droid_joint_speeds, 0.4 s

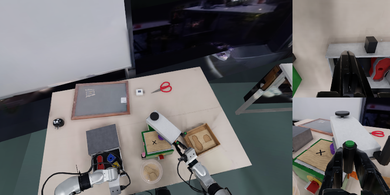R joints -28 -88 65 -15 76 -35 7, 316 -165 164, 80 58 -12, 59 -81 0, 18. L joints -54 85 -66 -48 21 -8 -76, 170 149 70, 9 1 -100, -24 97 -2, 0. Camera 73 -4 1067, 50 1 -87, 3 -100 1

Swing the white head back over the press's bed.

[0.00, 0.20, 0.05, -0.28, -0.44, 0.05, -0.35, 0.85, 0.12, -0.06, -0.09, 0.08, 0.20, 0.01, 0.10, 1.00]
